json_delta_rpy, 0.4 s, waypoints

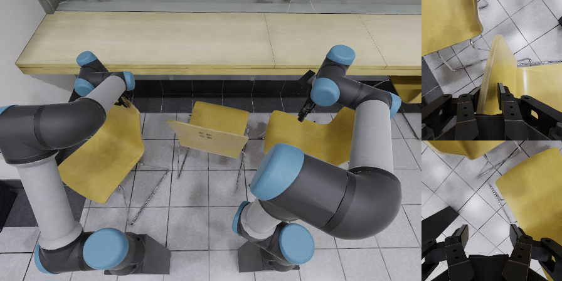R 478 -426 260, -1 0 -100, 70 -72 -1, 56. L 693 389 85, -2 -31 -95, -83 54 -16, 18. Camera -81 -11 988, 51 -3 -86, -2 -100 2

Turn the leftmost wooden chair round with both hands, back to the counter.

{"right": {"position": {"x": -0.2, "y": -1.8, "z": 0.7}, "rotation": {"roll": -0.2, "pitch": 0.0, "yaw": 0.1}}, "left": {"position": {"x": 105.2, "y": 42.7, "z": 8.0}, "rotation": {"roll": -1.7, "pitch": -2.3, "yaw": 11.6}, "grip": 0.05}}
